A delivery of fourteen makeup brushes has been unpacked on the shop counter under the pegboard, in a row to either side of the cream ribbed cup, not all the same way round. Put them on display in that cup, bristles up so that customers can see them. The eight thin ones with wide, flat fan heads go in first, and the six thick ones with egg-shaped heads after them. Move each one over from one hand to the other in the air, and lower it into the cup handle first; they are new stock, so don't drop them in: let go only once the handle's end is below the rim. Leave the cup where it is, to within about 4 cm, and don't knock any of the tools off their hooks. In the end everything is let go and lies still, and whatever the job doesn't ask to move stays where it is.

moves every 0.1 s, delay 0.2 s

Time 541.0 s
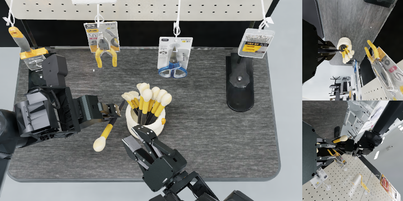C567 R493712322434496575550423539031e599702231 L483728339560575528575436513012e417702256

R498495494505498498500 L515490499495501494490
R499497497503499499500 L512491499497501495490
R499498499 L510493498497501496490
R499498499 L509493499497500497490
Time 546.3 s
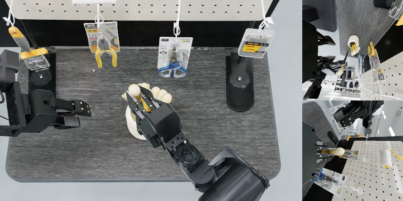C567 R495709346446523581582492557013e578711237 L467707329573567517564425520039e395690252

R503537504497502501490
R502538500
R500527498e505499499
R500522499e506498501
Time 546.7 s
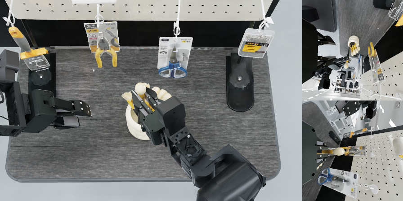C567 R496722349448527581584500554013e575712236 L467707329572567517564426520039e394690252

R501520501
R501520500
R501516499
R500513499
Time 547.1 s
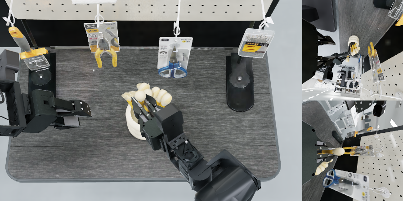C567 R496730349448527581584500554013e576712235 L467707329573567517564426520039e394690252

R500511499
R500509499e505498503
R500509499e505497504
R501509500
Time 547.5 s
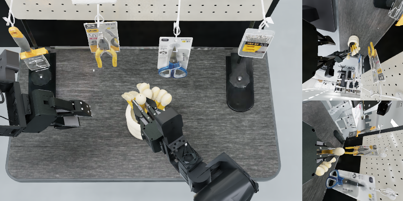C567 R496734348447527580584501555013e576712235 L467707329573567517564426520039e394689252

R501508500
R501505500
R500502500
hold
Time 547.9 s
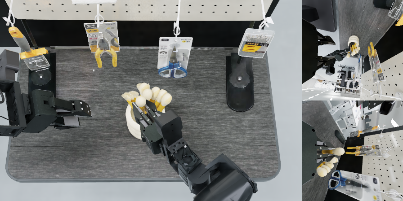C567 R496737349448528581584500554013e577712236 L467707329572567517564426520039e394689252

hold
R500500499500500500525
R500500499500500500525
R500500499500500500521
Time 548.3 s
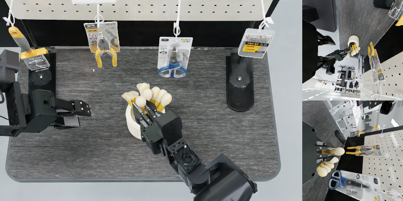C567 R496737349448528581584500554016e576712236 L467707329572567517564426520039e394689252

R500500500500500500506
hold
hold
hold
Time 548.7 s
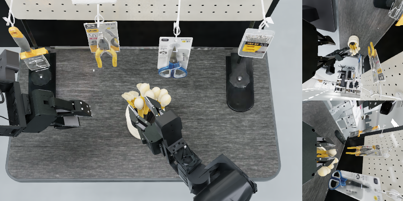C567 R496737349448528581584500554037e577712235 L467707329572567517564426520039e394689252

hold
R505491492
R510482485
R516477480
R518477478
R518478477
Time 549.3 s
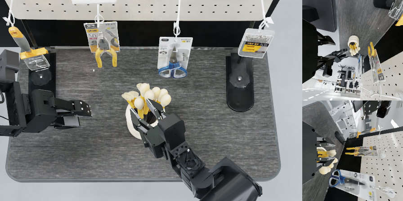C567 R500730342447528580584500555037e583711231 L467707329572567517564426520039e394689252

R517481478500500500540 L500500500500500500540
R516484480500500500540 L500500500500500500540
R514488483500500500540 L500500500500500500540
R511490486500501500540 L500500500500500500537
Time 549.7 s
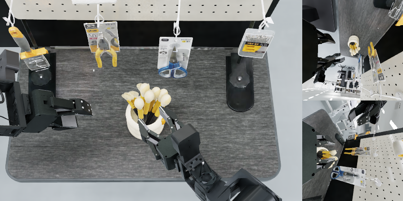C567 R505723334447528580584500555067e589709226 L467707329572567517564426520069e394689252

R509493490500501500528 L500500500500500500526
R507494492500500500516 L500500500500500500514
R507495493
R506495494
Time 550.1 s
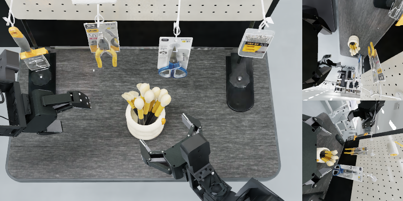C567 R508719330447527580584500555107e594708222 L467707329572567517564426520106e394689252

R505496495
R505496496
R505496495
R505497496
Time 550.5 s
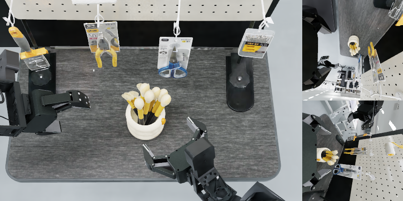C567 R509717327447527580584500555107e596707220 L467707329572567517564426520107e394689252

R504499498
R503500500
hold
hold
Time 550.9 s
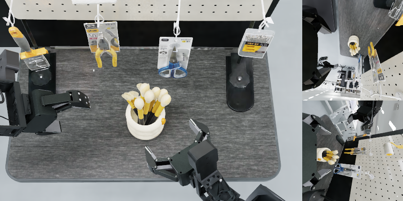C567 R510717326447527580584500555107e597706219 L467707329572567517564426520107e394689252

hold
hold
hold
hold
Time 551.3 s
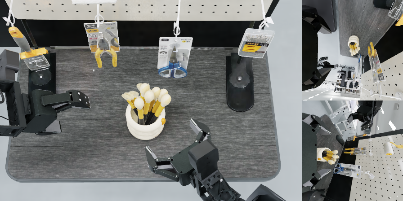C567 R511717326447527580584500555107e597706219 L467707329572567517564426520107e394689252

hold
hold
hold
hold
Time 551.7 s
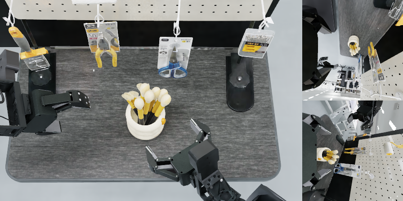C567 R511717326447527580584500555107e597706219 L467707329572567517564426520107e394689252

hold
hold
hold
hold
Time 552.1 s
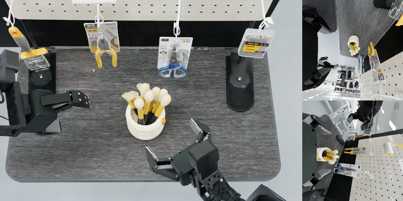C567 R511717326447527580584500555107e597706219 L467707329572567517564426520107e394689252

done
